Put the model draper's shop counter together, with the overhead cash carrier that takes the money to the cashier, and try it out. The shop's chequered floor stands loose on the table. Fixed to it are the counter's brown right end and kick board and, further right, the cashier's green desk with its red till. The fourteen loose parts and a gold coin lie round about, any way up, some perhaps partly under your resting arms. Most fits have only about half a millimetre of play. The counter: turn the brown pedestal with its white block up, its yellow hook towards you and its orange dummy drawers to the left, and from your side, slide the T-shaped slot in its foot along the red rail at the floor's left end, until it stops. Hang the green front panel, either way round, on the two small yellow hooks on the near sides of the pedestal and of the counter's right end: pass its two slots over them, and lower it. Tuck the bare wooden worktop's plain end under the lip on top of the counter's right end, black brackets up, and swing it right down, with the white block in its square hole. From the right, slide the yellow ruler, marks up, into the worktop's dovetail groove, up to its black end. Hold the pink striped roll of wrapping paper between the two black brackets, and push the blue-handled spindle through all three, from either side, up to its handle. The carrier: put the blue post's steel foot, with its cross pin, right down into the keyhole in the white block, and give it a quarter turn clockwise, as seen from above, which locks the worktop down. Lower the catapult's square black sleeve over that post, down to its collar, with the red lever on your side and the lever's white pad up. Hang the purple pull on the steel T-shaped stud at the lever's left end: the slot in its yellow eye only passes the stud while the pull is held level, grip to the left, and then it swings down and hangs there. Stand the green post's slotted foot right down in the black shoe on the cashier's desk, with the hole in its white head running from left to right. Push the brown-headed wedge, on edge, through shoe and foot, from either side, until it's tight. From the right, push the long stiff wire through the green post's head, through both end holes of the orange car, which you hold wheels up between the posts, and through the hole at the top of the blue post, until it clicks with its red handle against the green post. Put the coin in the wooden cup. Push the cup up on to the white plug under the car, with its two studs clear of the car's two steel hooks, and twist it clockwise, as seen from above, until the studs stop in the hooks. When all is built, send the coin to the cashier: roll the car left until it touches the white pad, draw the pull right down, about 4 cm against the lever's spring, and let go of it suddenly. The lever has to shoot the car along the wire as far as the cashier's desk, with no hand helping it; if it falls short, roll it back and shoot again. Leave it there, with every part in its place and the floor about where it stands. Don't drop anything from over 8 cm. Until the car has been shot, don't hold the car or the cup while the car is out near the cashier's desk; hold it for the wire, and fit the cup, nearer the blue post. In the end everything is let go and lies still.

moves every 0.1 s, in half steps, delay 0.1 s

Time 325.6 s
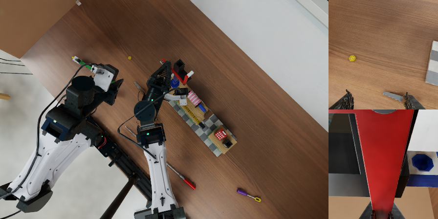C584 R499655305534503594499600497010 L453671299540562567586501448039

R496480503506502501491
R496480503506502501491
R496480503506502501491
R496480503506502501491
R496480503506502501491
R496480503506502501491
R497474501506502501491
R498470499508502502491
R500474500506502501491
